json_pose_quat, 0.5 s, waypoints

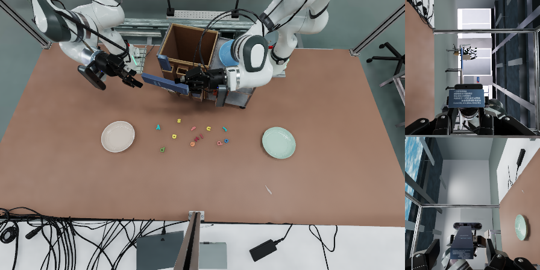R 445 -229 422, 47 88 0, 0 0 -100, 68. L 466 -67 428, 17 -99 1, 1 1 100, 33. Camera 837 26 930, -32 0 -95, -2 100 1
{"right": {"position": [0.445, -0.229, 0.422], "rotation": [0.685, -0.687, 0.172, -0.172], "gripper": 0.068}, "left": {"position": [0.466, -0.067, 0.428], "rotation": [0.707, 0.702, 0.063, 0.059], "gripper": 0.033}}

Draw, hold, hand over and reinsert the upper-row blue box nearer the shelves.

{"left": {"position": [0.467, -0.067, 0.428], "rotation": [0.706, 0.703, 0.064, 0.058]}}
